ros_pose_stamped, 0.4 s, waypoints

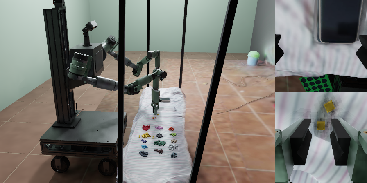R 463 39 23, 0 0 -100, 38 -92 0, 21. L 467 378 98, 1 0 -100, 9 -100 0, 75. Camera 515 -1774 859, -10 93 -34, 99 11 0
right_pose: {position: {x: 0.4633, y: 0.0389, z: 0.0231}, orientation: {x: -0.981, y: -0.194, z: -0.001, w: 0.001}}
right_gripper: {position: 0.0211}
left_pose: {position: {x: 0.4674, y: 0.3782, z: 0.0985}, orientation: {x: 0.999, y: 0.045, z: 0.003, w: 0.002}}
left_gripper: {position: 0.0752}

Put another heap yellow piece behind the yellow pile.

right_pose: {position: {x: 0.4636, y: 0.0397, z: 0.0108}, orientation: {x: -0.981, y: -0.195, z: -0.002, w: 0.003}}
right_gripper: {position: 0.0220}
left_pose: {position: {x: 0.4675, y: 0.3782, z: 0.0986}, orientation: {x: 0.999, y: 0.045, z: 0.003, w: 0.002}}
left_gripper: {position: 0.0754}
